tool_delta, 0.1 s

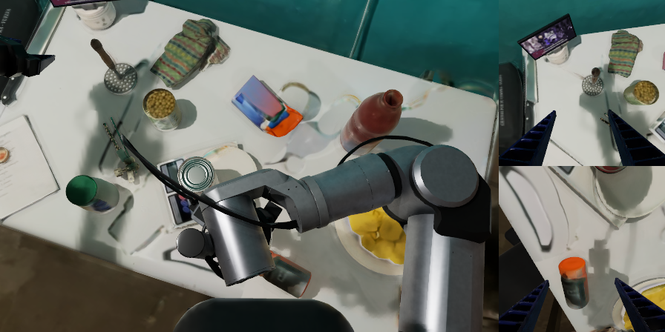R 10 784 28, 3 100 0, 55 -2 83, 89. L -396 653 375, 26 79 55, 91 0 -43, 72. Camera 910, 0 97 23, 100 0 0

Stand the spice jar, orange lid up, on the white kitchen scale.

R483494505500490497501 L500500500500500500501
